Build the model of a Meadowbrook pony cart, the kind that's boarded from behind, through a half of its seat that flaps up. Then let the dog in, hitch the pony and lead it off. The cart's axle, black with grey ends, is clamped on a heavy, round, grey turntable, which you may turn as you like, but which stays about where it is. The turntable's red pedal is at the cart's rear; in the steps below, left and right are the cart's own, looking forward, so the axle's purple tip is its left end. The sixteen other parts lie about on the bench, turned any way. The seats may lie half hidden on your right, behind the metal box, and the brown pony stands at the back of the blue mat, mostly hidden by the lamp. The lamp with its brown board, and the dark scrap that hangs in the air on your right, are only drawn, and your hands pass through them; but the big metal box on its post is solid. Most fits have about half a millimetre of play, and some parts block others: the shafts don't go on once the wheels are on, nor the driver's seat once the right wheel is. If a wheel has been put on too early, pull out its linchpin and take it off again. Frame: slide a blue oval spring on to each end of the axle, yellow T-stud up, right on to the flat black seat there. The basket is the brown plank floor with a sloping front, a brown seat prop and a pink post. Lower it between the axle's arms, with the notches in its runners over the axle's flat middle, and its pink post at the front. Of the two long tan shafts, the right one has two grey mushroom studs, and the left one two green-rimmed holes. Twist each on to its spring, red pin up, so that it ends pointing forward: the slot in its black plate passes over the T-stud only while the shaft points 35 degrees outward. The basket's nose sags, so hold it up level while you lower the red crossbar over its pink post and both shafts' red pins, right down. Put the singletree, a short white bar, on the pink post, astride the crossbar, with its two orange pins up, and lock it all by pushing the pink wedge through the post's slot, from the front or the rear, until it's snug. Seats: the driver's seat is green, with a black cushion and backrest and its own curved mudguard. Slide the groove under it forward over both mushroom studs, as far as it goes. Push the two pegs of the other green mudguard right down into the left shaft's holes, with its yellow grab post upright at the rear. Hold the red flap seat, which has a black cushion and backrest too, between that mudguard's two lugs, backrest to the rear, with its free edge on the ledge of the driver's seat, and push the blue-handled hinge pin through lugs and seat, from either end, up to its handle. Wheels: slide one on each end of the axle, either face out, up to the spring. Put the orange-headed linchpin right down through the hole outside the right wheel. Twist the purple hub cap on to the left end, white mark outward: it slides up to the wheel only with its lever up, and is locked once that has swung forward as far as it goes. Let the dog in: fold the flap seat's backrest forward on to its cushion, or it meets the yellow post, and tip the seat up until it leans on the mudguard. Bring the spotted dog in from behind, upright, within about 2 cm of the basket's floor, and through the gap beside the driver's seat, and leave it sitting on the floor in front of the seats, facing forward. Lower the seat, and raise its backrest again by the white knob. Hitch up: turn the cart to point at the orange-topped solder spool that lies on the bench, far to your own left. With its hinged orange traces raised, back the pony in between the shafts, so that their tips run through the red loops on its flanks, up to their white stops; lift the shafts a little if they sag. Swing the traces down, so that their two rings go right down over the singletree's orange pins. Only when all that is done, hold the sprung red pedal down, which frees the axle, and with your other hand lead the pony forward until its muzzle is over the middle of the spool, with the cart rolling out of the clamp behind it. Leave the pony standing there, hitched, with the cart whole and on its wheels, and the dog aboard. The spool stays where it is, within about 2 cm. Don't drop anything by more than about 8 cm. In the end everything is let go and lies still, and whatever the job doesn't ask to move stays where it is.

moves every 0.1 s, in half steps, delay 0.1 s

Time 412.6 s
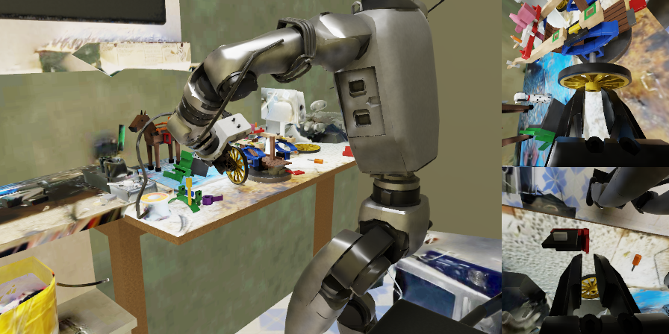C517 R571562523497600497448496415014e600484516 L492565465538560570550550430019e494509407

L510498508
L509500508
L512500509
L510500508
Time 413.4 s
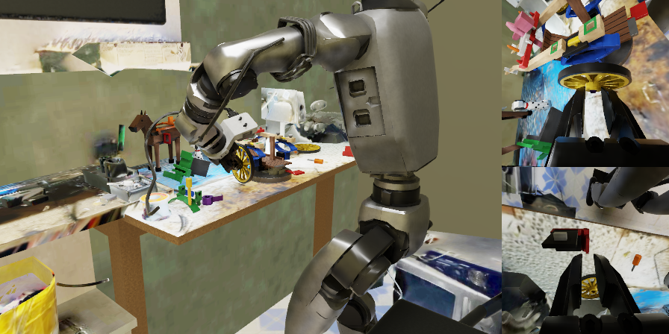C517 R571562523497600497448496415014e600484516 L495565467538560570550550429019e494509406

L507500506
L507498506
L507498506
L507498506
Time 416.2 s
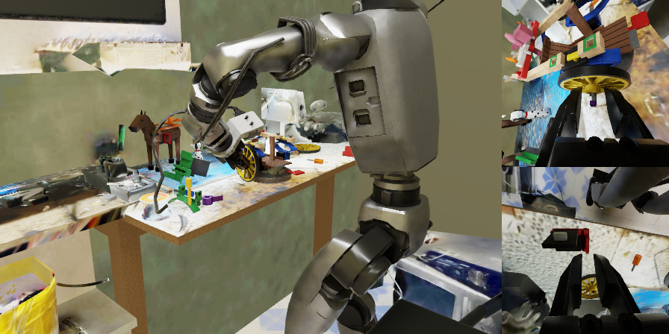C517 R571562523497600497448496415014e600484516 L498564470539560570550550429028e494509406

L488502491
L482500488
L479498485
L476498487
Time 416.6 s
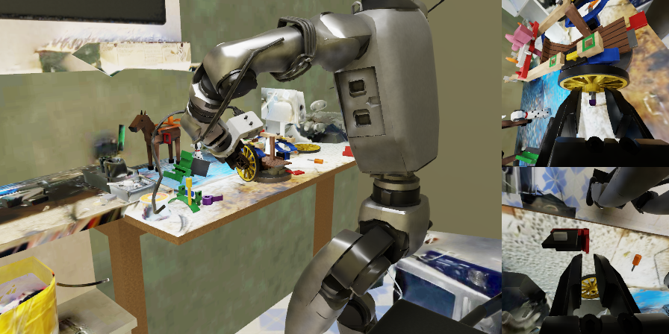C517 R571562523497600497448496415014e600484516 L498564469540560570549550429028e494509406

L478496487
L478498487
L482498490
L482498490
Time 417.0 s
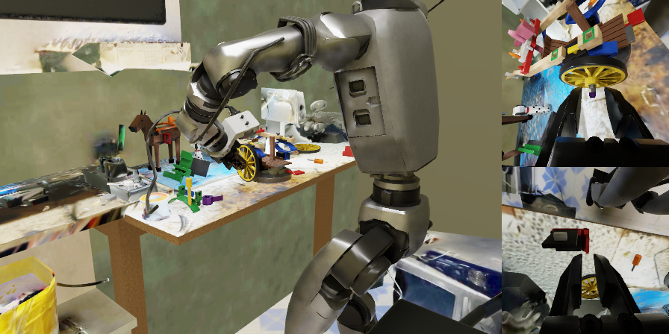C517 R571562523497600497448496415014e600484516 L496564467540560570549550429028e494509406

L482498490
L482498490
L482498490
L483498492
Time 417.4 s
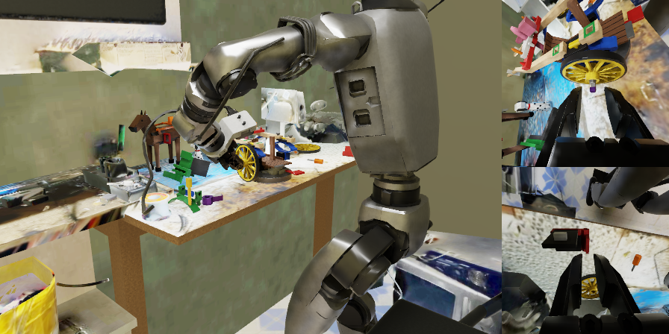C517 R571562523497600497448496415014e600484516 L495564467540560570549550429028e494509406

L482498490
L482498490
L483496492
L481498492
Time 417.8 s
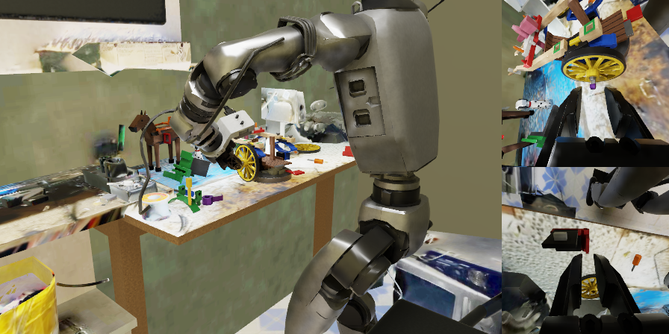C517 R571562523497600497448496415014e600484516 L494563466540560569549550429028e494509406

L481498492
L481498492
L483496492
L485496493
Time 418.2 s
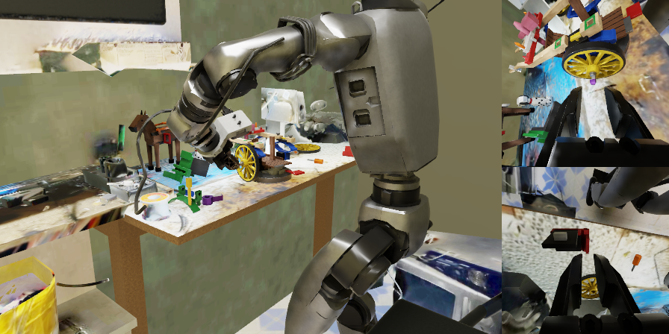C517 R571562523497600497448496415014e600484516 L492563465540560569549550429028e494509406

L487498495
L489498496
L489500496
L489500496
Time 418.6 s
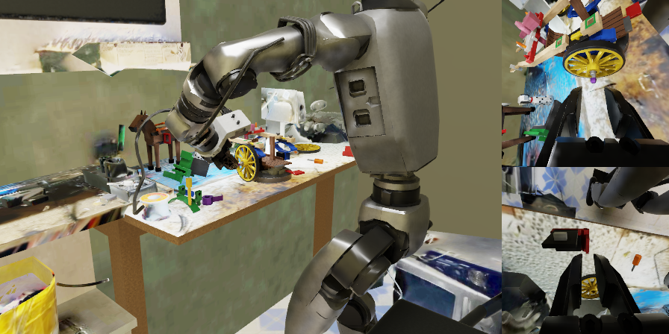C517 R571562523497600497448496415014e600484516 L492563465540560569549550429028e494508406

L489500496
L489500496
L490500498
L490500498
L490500498
L491500496
L489500496
L489500496
L489500496
L491500496
L490490490490494508500
L487480485483492515500
L490474479477492520500
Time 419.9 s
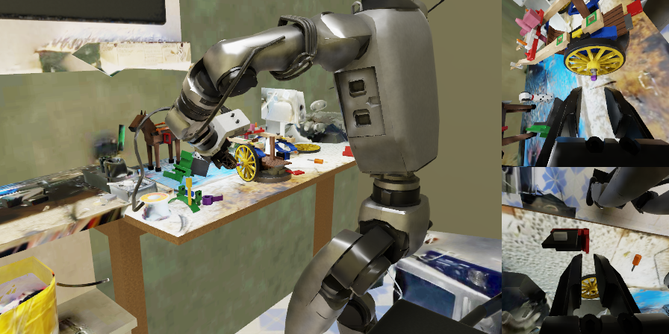C517 R571562523497600497448496415014e600484516 L491562464537562569549550428028e494507405

L497486485483494513500
L496490481478494516500
L493488476473492523500
L491490477477492520500
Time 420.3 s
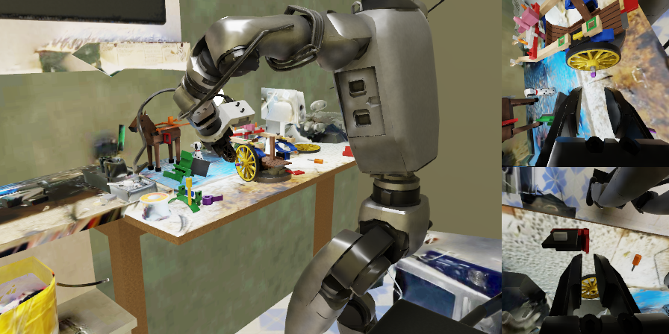C517 R571562523497600497448496415014e600484516 L490558461529573562546546424028e495499401

L492498478477494520500
L491502477473494523500
L486500470467492532500
L486502468464490533500
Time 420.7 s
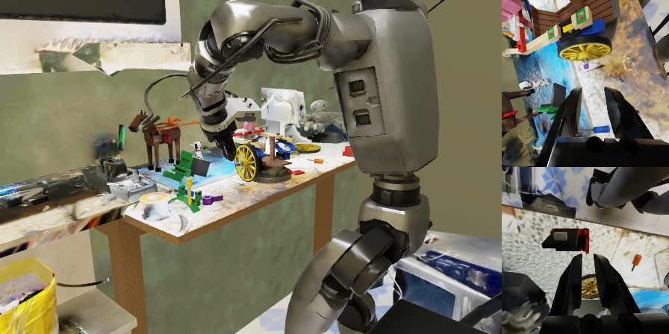C517 R571562523497600497448496415014e600484516 L490557458518585550543539419028e497495398

L486502468464490533500
L484502468464490533500
L485500466464488533500
L485500466464490533500
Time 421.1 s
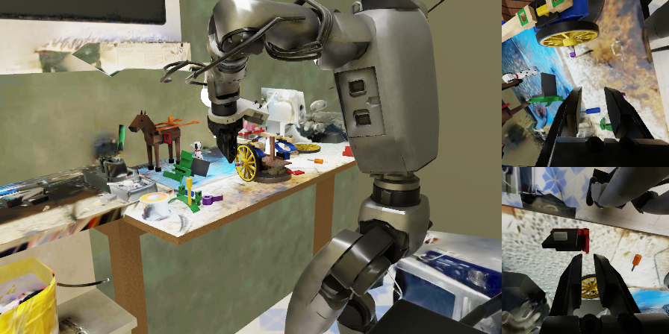C517 R571562523497600497448496415014e600484516 L489558452498596529540527412028e497493399

L484498468466490534500
L482498468466490536500
L483500466466488536500
L483500466466488534500
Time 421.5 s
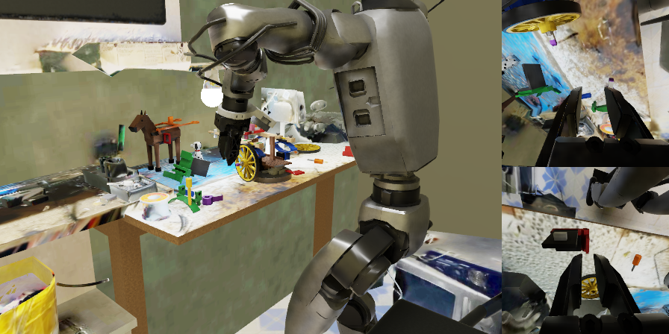C517 R571562523497600497448496415014e600484516 L489558447480598508538516409028e494496403

L485498474478490524500
L486502479483492521500
L490508481484494517500
L493512484484496517500e491528531
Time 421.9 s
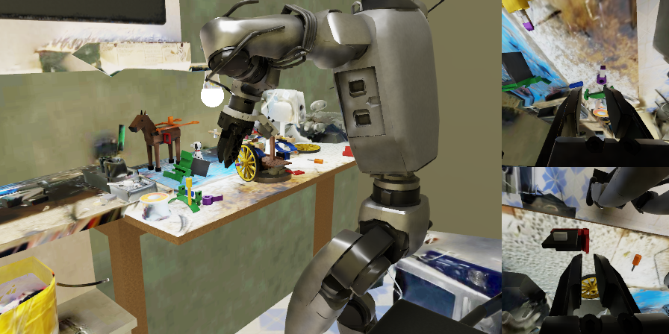C517 R571562523497600497448496415014e600484516 L488559444468595495539509408028e492501409

L492512482486494517500e494524527
L489508485491494514500
L490508488491494512500
L492508490494494511500
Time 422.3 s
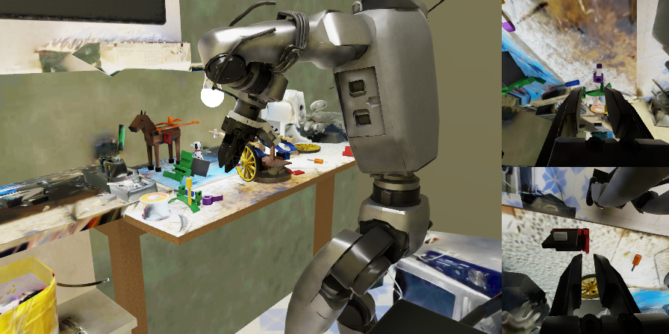C517 R571562523497600497448496415014e600484516 L487561442462592488540505409028e490504414

L493510492494496509500
L492510490494496507500
L493508492494498507500
L493508494496498507500e495498525
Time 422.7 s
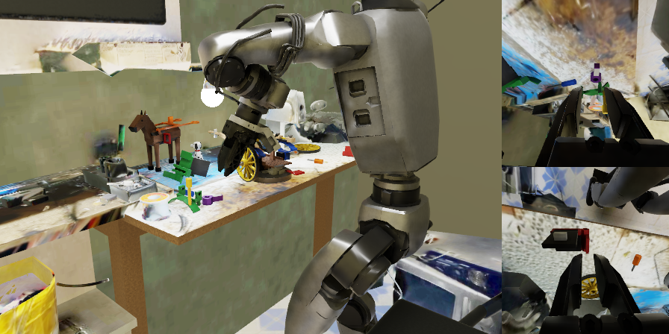C517 R571562523497600497448496415014e600484516 L487562441459590485541503409028e490505416

L495506495496498507500e496496526
L497508487495496505500
L499512485493496505500
L493508492494496507500
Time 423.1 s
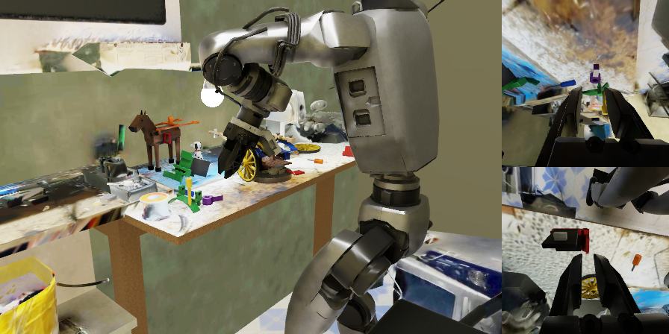C517 R571562523497600497448496415014e600484516 L487564441456588483541502409028e489506421

L495508493494498507500
L493506492496496507500
L493506492497498505500
L493506494497498505500
